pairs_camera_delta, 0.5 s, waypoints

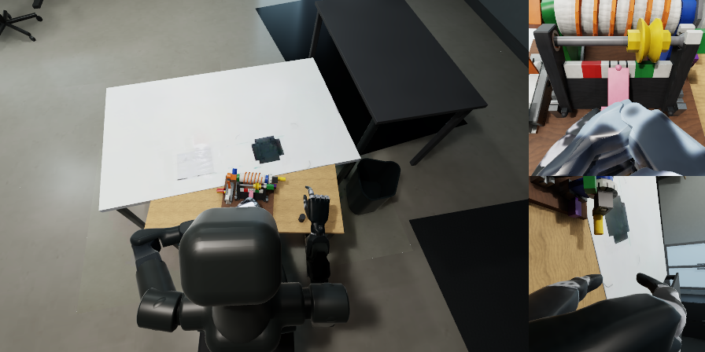R 165 66 1057, -37 -52 77, 9 -85 -53, 34, tips -22 104 165, -24 158 181, -27 98 112, -46 102 113, -63 103 107. L -61 110 1149, 6 -29 96, 100 7 -4, 29, tips 47 108 158, 49 162 162, 42 111 103, 62 113 95, 77 117 89. Camera 1125, 2 -47 -88

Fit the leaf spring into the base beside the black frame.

R: position x=+0 y=+0 z=-1 rotation rx=+0.1 ry=+0.1 rz=+0.6 grip=+5 thumb thumb_x=+0 thumb_y=+1 thumb_z=+0 index index_x=+0 index_y=-1 index_z=+0 | L: position x=+0 y=+7 z=+12 rotation rx=+0.2 ry=-0.1 rz=+0.0 grip=-29 thumb thumb_x=+0 thumb_y=+0 thumb_z=+0 index index_x=+0 index_y=+0 index_z=+0 ring ring_x=+0 ring_y=+0 ring_z=+0
